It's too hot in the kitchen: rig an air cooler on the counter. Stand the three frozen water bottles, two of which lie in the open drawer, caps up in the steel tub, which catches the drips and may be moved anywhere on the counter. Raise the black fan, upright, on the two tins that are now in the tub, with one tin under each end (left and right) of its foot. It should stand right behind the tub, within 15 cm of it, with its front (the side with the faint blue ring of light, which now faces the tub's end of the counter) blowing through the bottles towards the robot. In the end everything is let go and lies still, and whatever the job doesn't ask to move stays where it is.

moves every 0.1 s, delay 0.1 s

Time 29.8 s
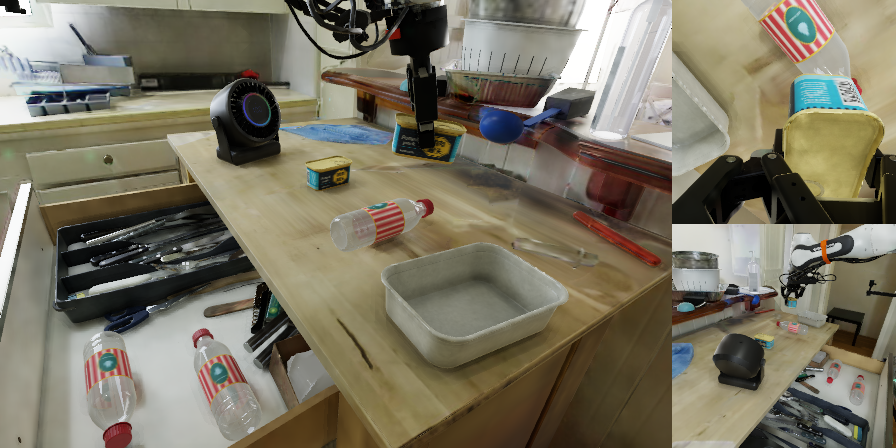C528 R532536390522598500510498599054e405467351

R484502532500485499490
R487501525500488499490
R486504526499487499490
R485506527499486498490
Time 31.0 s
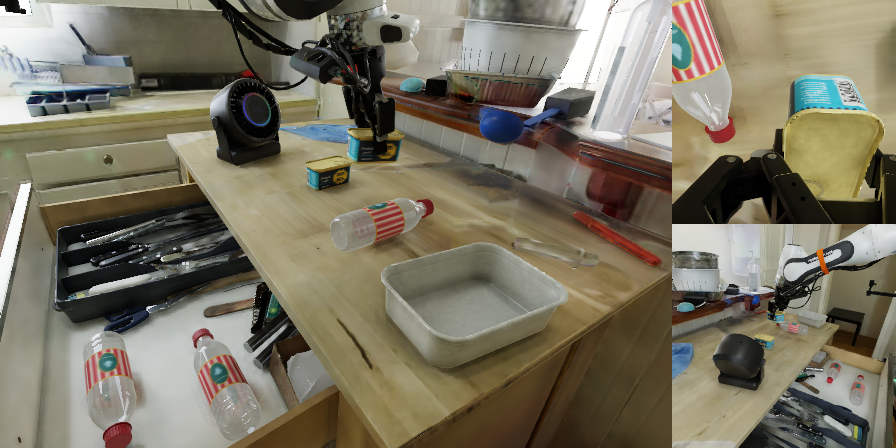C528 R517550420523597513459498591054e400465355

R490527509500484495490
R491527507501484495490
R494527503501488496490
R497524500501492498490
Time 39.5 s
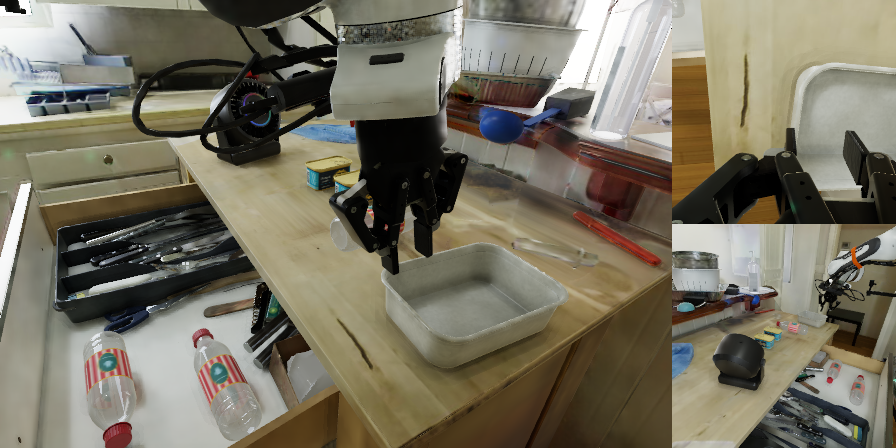C528 R519552334518598508585480549040e392454334

R495505486501507501500
R495505488501506501500
R496504491500505501500
R496504494500504501500
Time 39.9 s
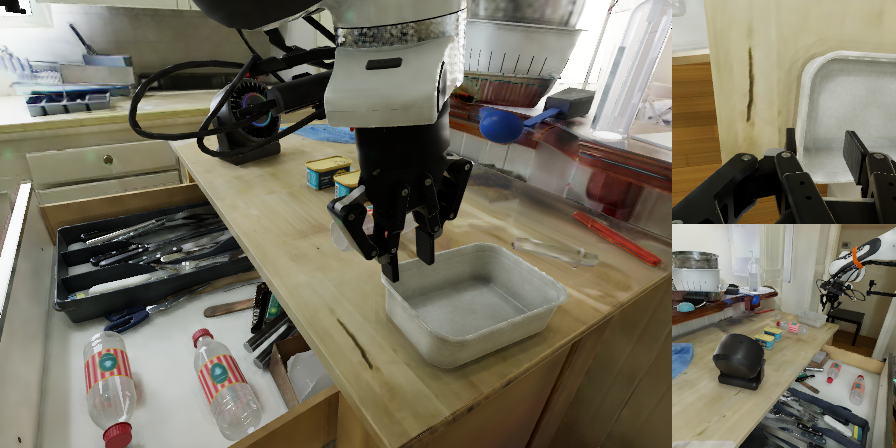C528 R518552331518598509586480546040e393454334

R496504495500504501500
R496504496500504501500
R496504496500503501500
R496503496
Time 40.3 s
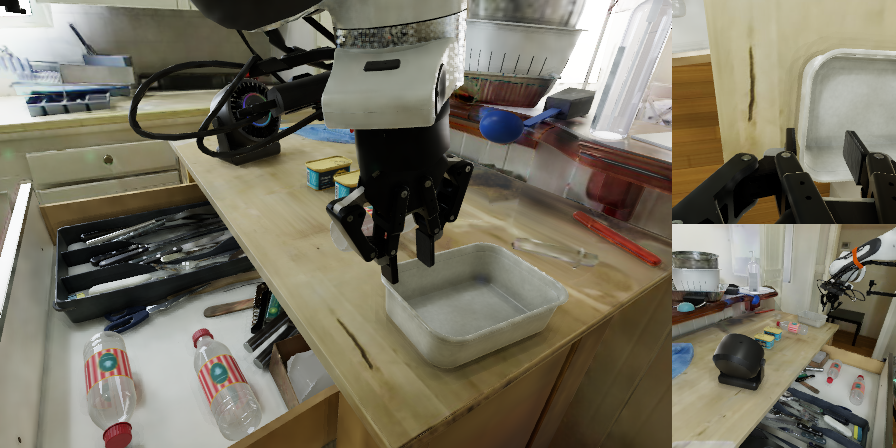C528 R518552331518598509587480545040e393454333

R497502496
R498500497
hold
hold
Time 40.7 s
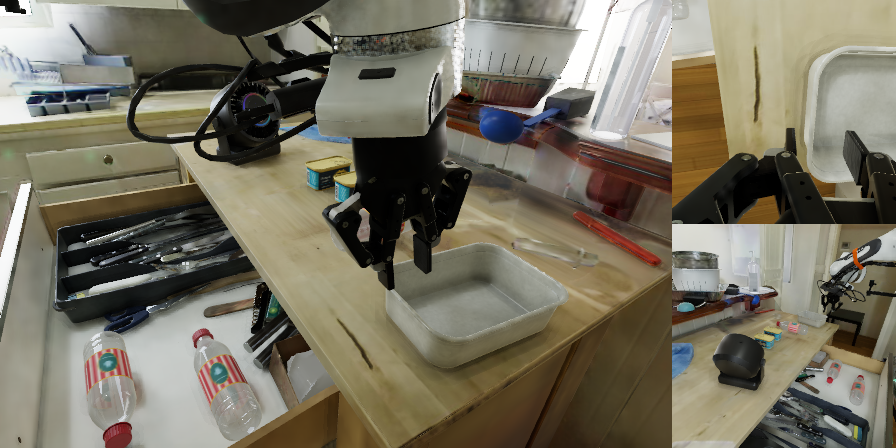C528 R517553330517598509588481543040e393454333

hold
hold
hold
R502511501
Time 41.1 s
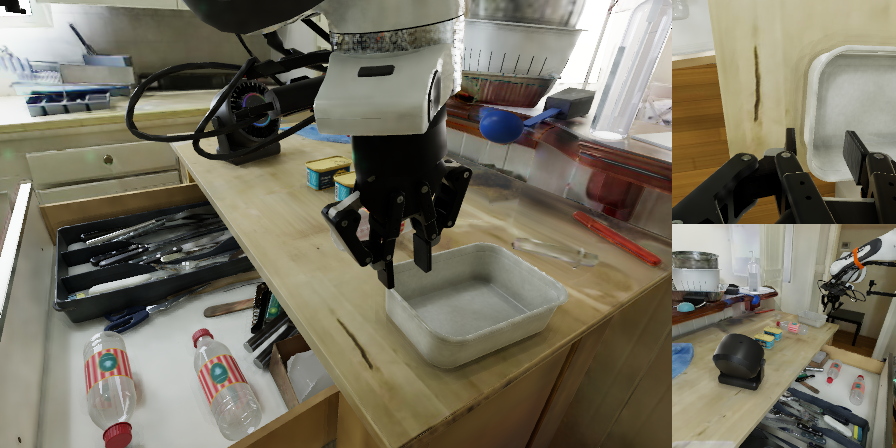C528 R517553330517598509588481543040e392454333

R504522503
R505521503
R508525502
R511526502
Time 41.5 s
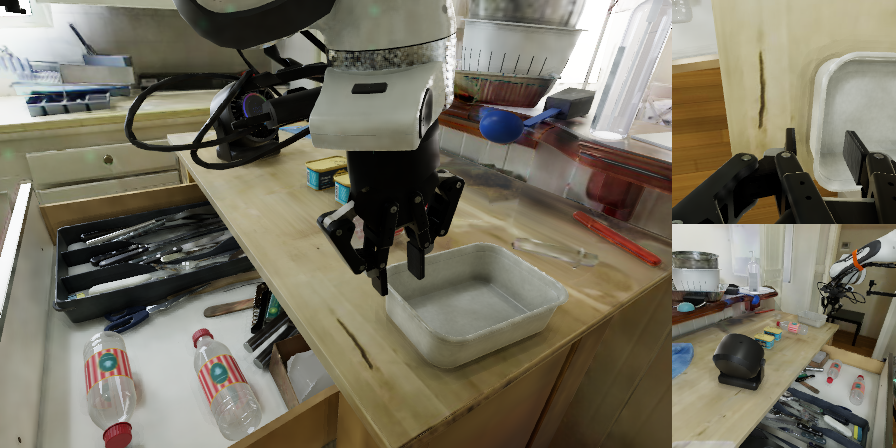C528 R516556330516598508588482543040e393454333

R512526502
R513524502
R512519502
R512516502501500497500
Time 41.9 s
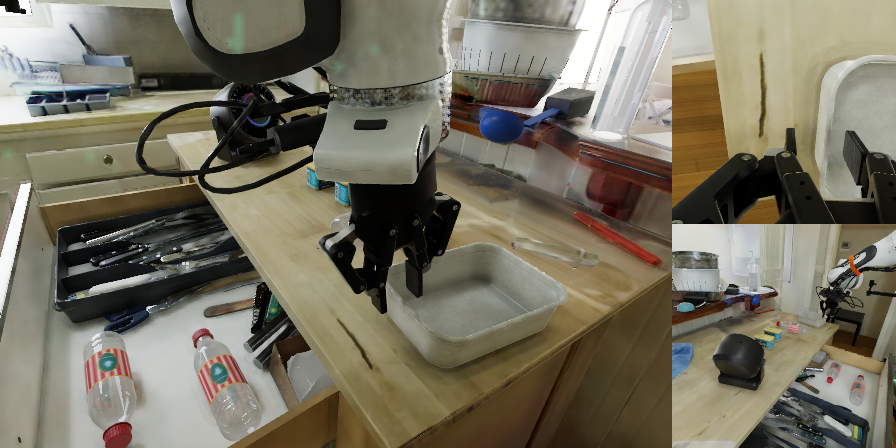C528 R517562331516599507588483544040e395456334

R512514502502500497500
R511514502502500497500
R510515502
R510516502
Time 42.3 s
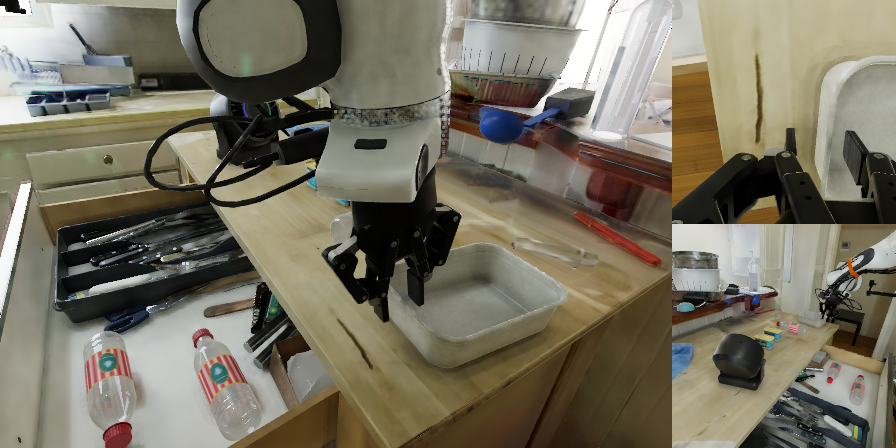C528 R517565331517598507589482543040e397457335

R510514502
R510511502
R510508501
R509506501
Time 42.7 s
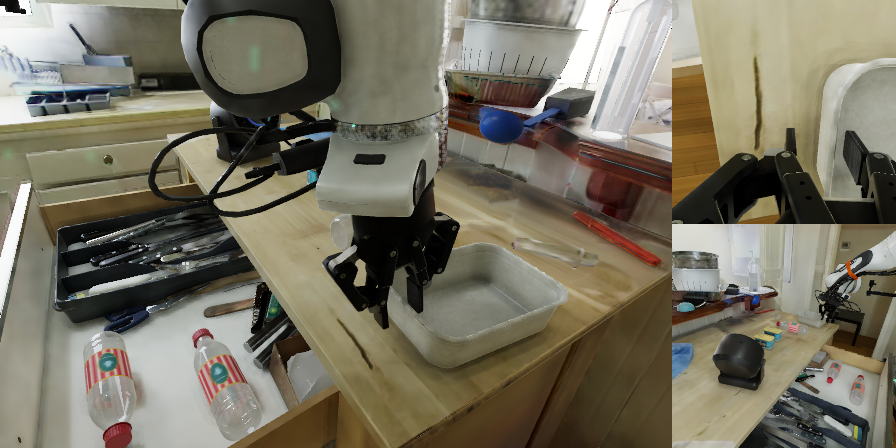C528 R518567331517598507589482542040e398457335

R509505501
R508505500
R507504500
R506502500
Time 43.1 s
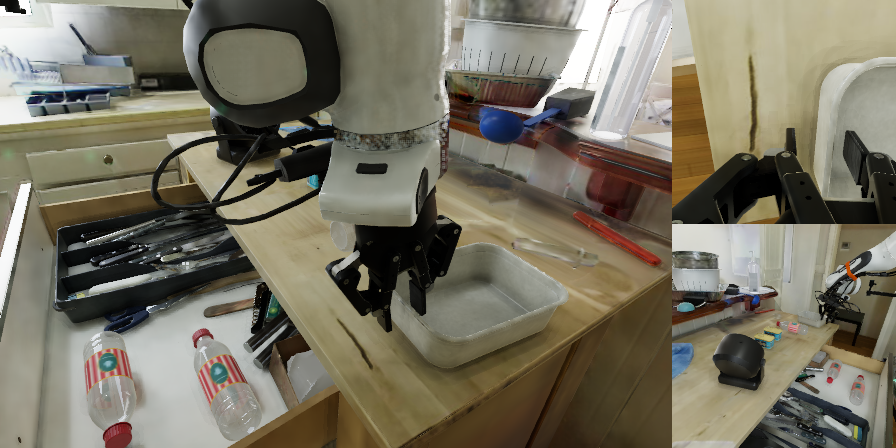C528 R519568331518598508588480543040e398458335

R504500501
R503498501
R501498500
hold
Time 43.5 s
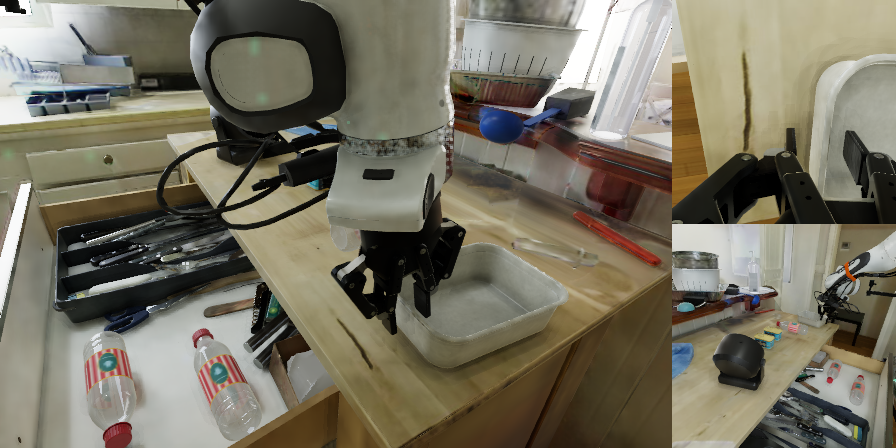C528 R520569331519598508588480543040e399459335

hold
hold
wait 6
R498500500500500501460
R498500500500500501460
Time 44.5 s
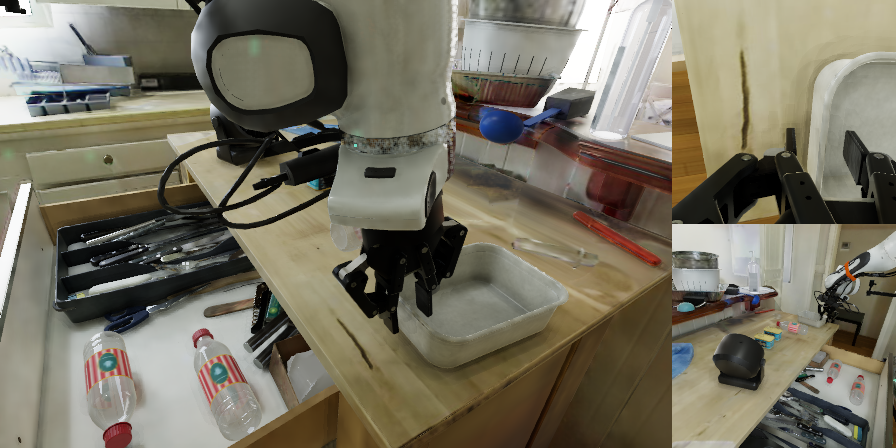C528 R520568331519598508588479543038e399459335

R499499500500500501464
R500499500500500500474
R500499500500500500483
R501499500500500500493
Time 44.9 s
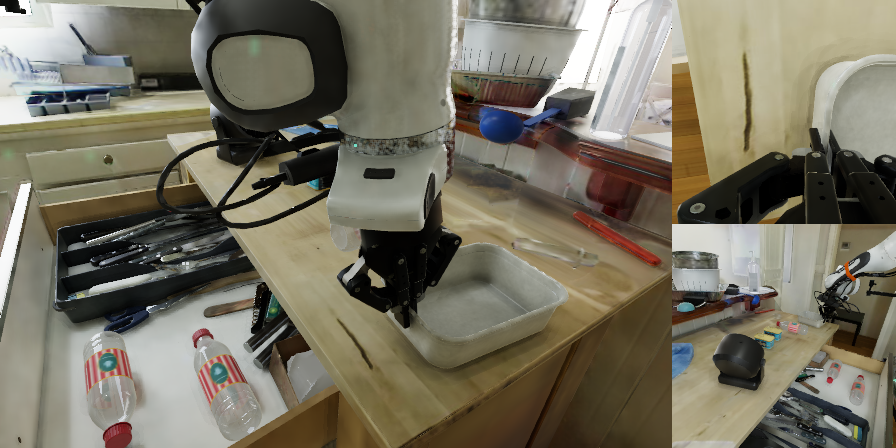C528 R520569331518598509588480543006e399459335

R500499500500500500493
R500499500500500500493
R500488500
R500477500
R500462501499495500494
R499449501499490500493
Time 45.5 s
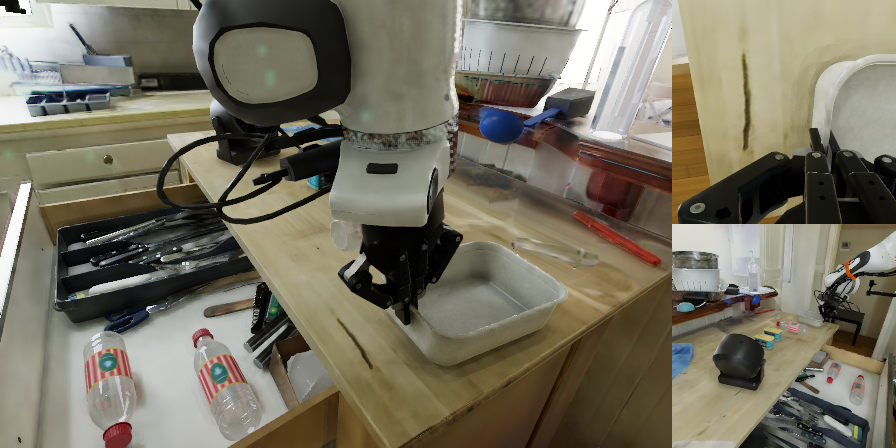C528 R520567332517598509588480544006e399458335

R497449502498483500493
R496455503498477500494
R494465505498474499493
R494473506498473499493
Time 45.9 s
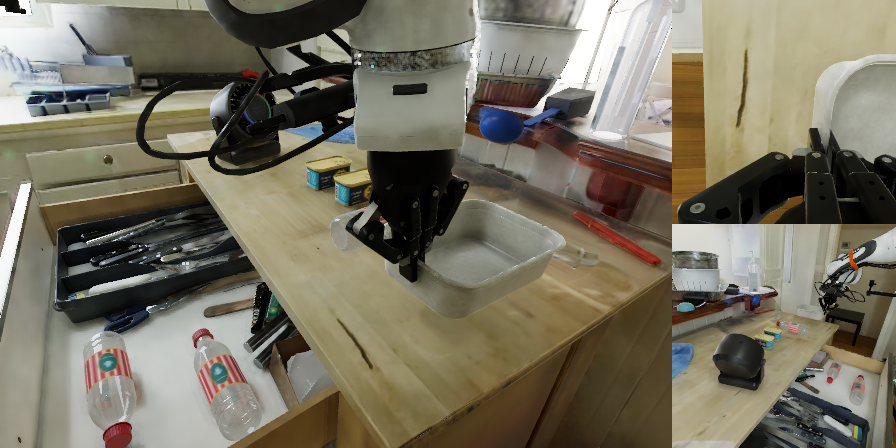C528 R520554334515598512580481557006e396456334

R493478510498472499493
R492480513498472500493
R491480516499472500493
R490480518499472499493
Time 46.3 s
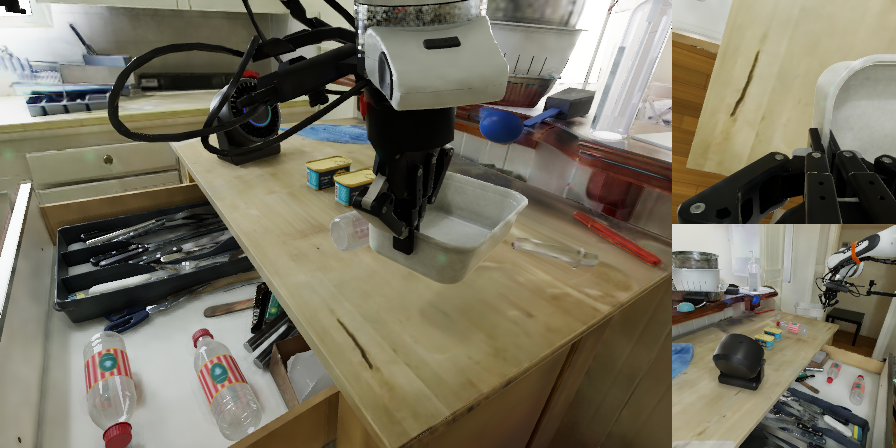C528 R518548337511598516562481576006e394455333

R488480522499472499493
R485481525500471499494
R482482530500471499494
R480483533500472500493
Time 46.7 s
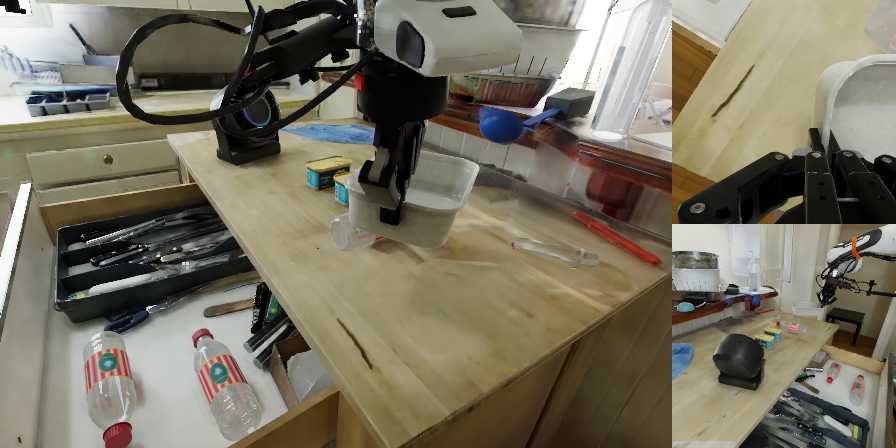C528 R514544345506598520538480590006e393454333

R478485536500473500494
R477486538500474500493
R482490528500480499493
R481492529499481499493
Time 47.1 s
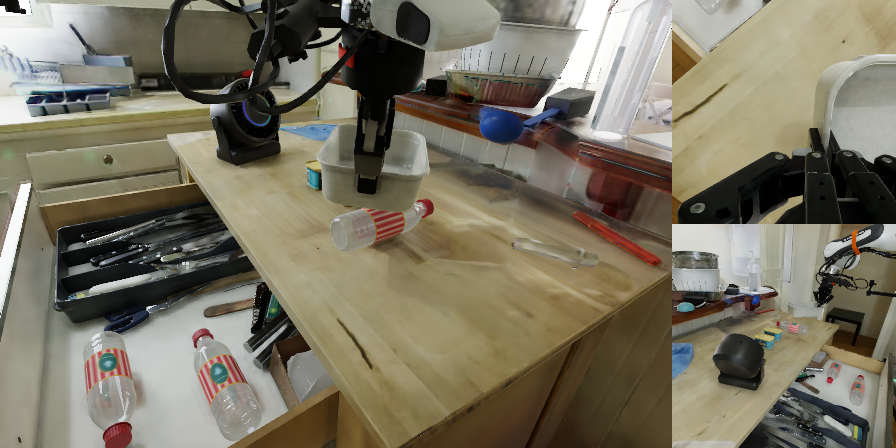C528 R508540356499597523514477596006e392453334

R480495531499480499493
R481496529499482499494
R479499533499481499493
R478501534499480499493
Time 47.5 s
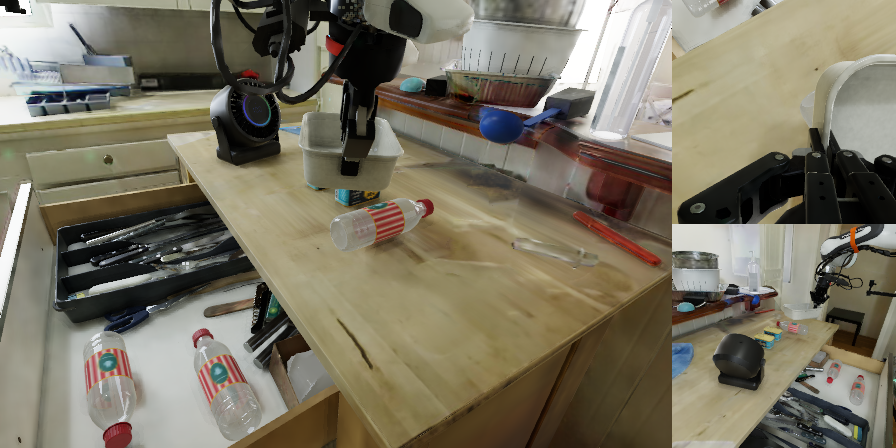C528 R503539366494597524496475597006e390453336

R478502531499482499493
R478507532498481499493
R478512532498480498494
R481514527498482498494
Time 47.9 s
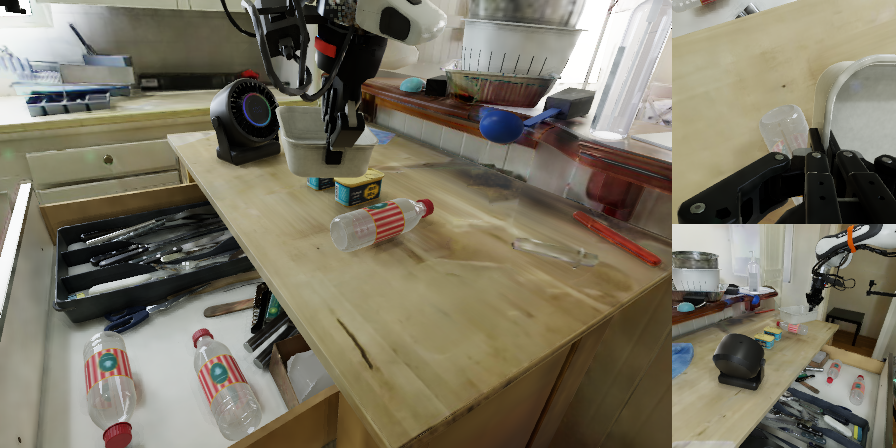C528 R498540378489596524478474594006e390453338

R483521526497481497494
R486527526497479496493
R491526521497482495493
R495533521498483494494
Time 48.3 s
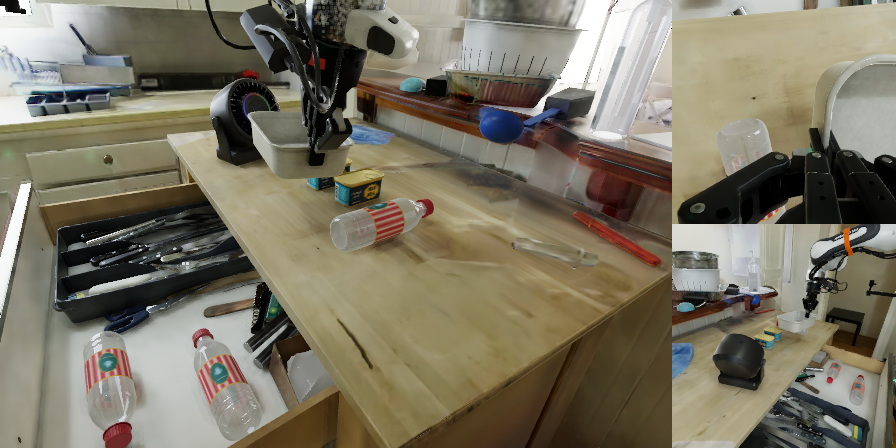C528 R491545387485596521461474588006e390453340

R497538519498483493493
R498540517498483493493
R500531511498488494493
R501528506498491494494
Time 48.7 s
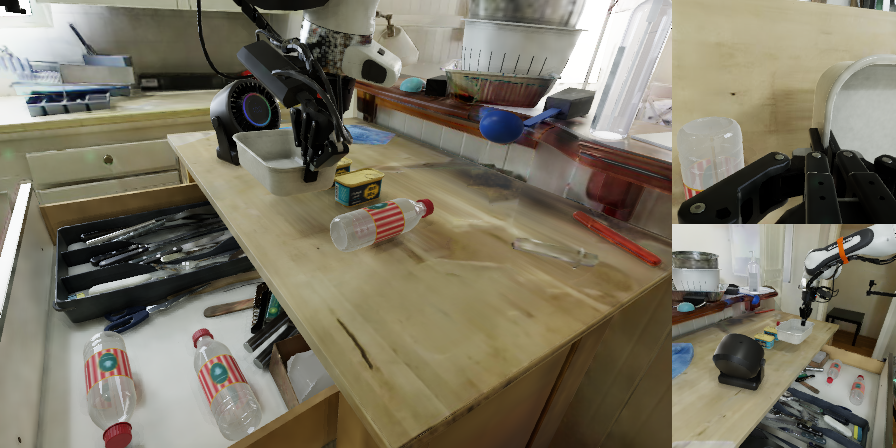C528 R489554393484597519446475581006e392455343

R503524502498494495493
R503522500498495495493
R503521500498496495493
R503518501498497495494
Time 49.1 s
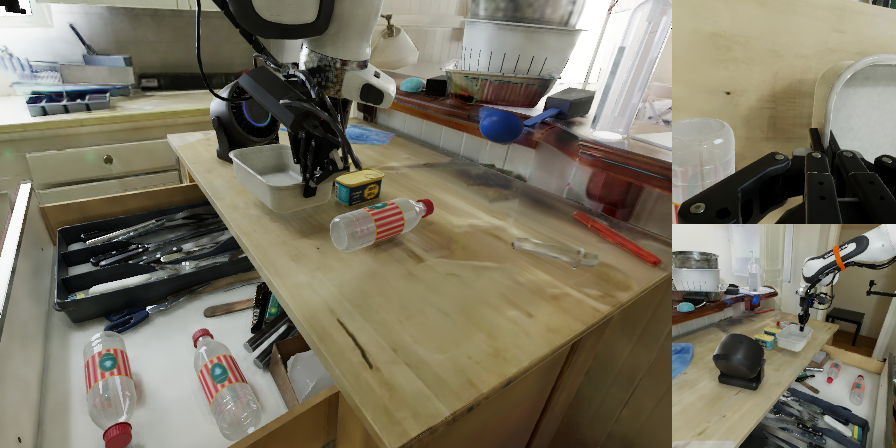C528 R489561394484597518442476578006e393456344

R502516501498498496493
R502514501498498496493
R502513500498498496493
R502513500498499496493
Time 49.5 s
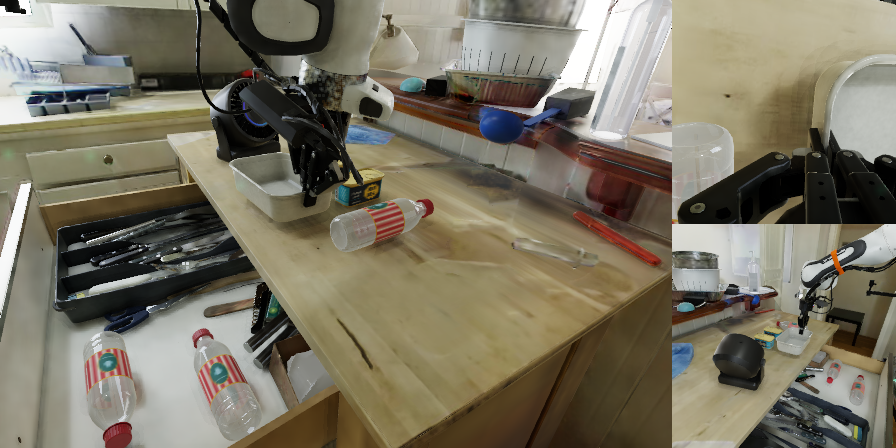C528 R489565395484597517441477577006e395457345

R502513500498499496493
R502511500498499496493
R502508500499499496493
R502505500499499496494
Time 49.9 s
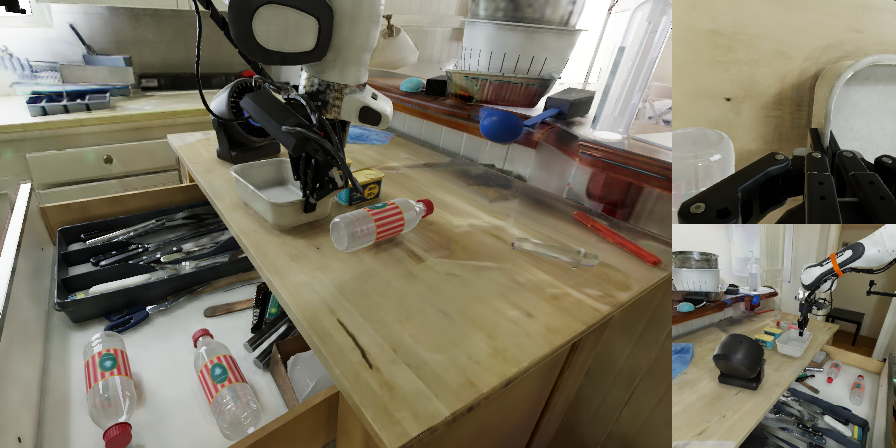C528 R489568395485597517441477577006e395458345

R502503500499499496494
R502503500499499496493
R502503500499499496494
R501502500499499497493
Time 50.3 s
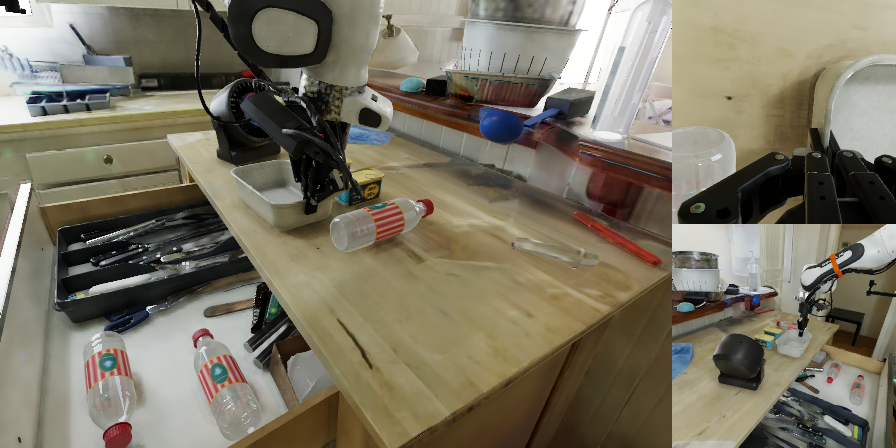C528 R490568395486597517440478577006e395458345

hold
hold
R498500498
R498500498
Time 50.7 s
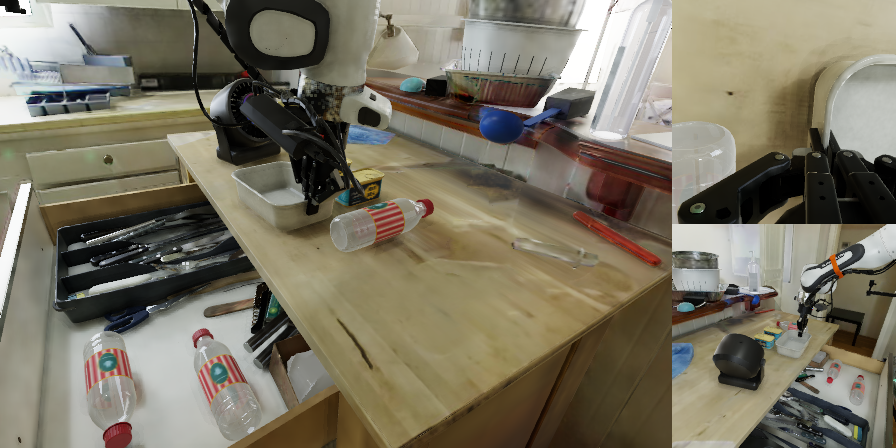C528 R490569395488598517439479577006e395458345

R498501498
R499501498
hold
hold
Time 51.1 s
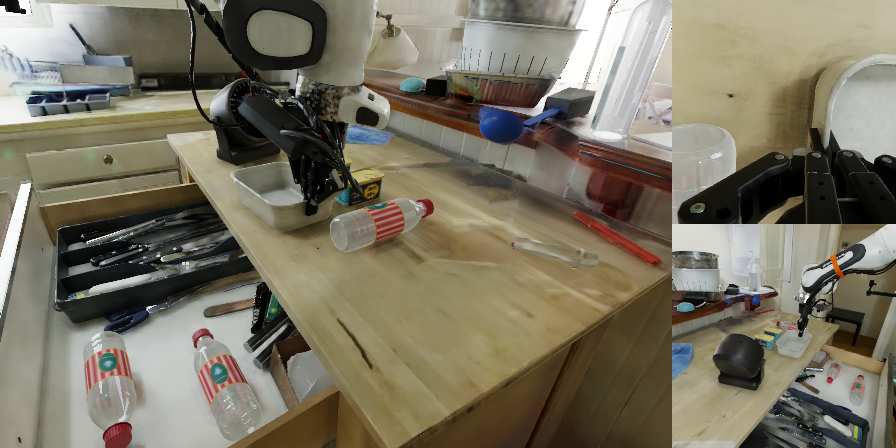C528 R490569395488598517439480577006e395457345

hold
R500500499499500500532
R500499499499500500532
R500499500500500500530
R500499501500500500521
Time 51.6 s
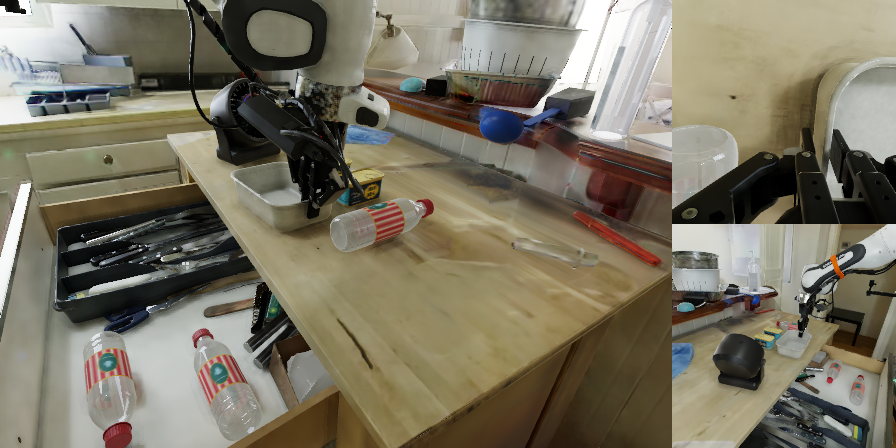C528 R490569394488598516438480576022e395457345

R501487500500501500512
R503476498
R502454499501500499500
R499437499502500499500
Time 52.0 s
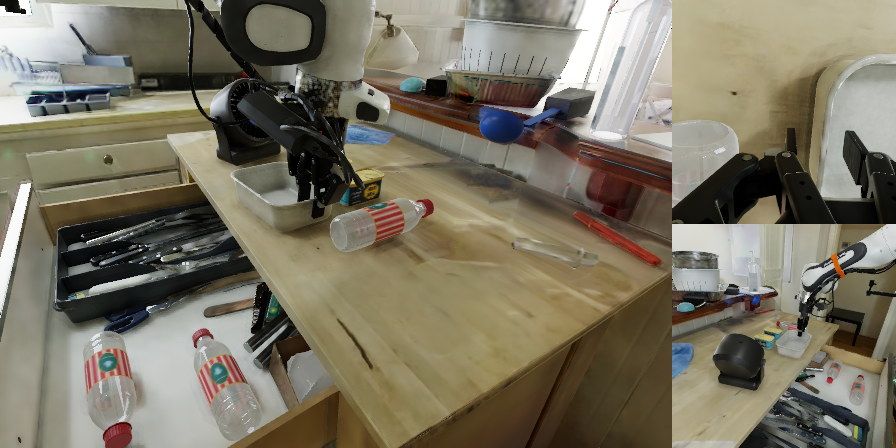C528 R490566394489598516438481576039e393456345

R489429511504500497500
R478428521505500496500
R469444530504500498500
R463461535503500500500
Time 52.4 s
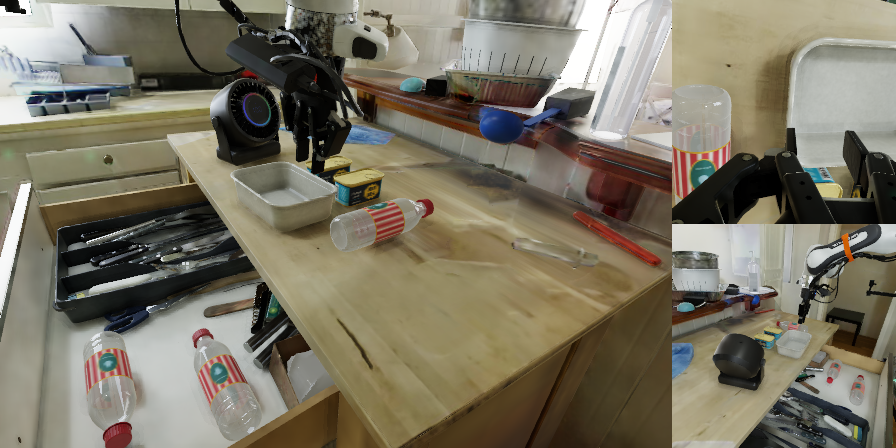C528 R489547398494598519436481575039e386452342

R461474536
R470486526502501502500
R471491525
R471492526
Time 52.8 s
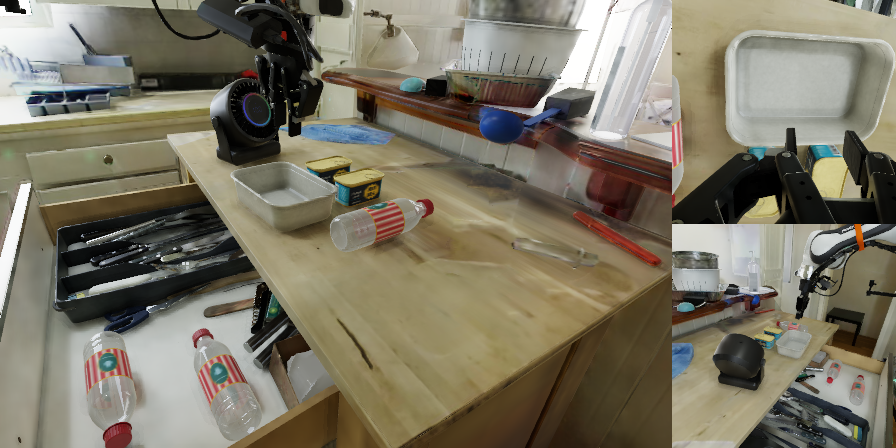C528 R479538408495598521435481574039e378448341

R468492531502501502500
R473492527
R472494529
R471495530503501500500
